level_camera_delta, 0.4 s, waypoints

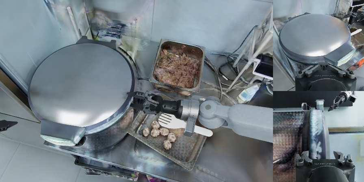R -27 640 347, -98 1 21, 0 -100 5, 73. L -369 567 227, 55 67 51, 68 0 -74, 0. Camera 951, 0 86 51, 100 0 0

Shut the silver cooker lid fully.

R517497489501500501499 L500500500500500500500
